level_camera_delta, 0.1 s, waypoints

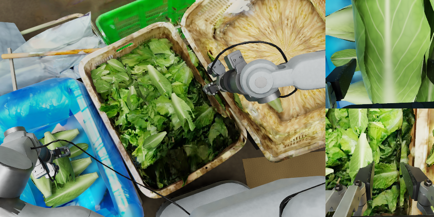R 164 843 352, -22 93 30, 84 3 53, 39. L -417 1035 112, 0 100 2, -88 0 -47, 83. Camera 1378, 0 95 30, 100 0 0

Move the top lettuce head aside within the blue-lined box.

R500500500500500500502 L500501500500501500487
